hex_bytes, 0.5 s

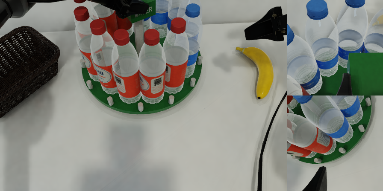R 231 336 359, -53 73 43, 83 34 44, 100. L -33 340 480, 72 58 39, 48 0 -88, 64. Camera 587, -3 84 54, 100 4 0

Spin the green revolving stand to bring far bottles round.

8008008008008008000007F27EA7F460080194F6ED
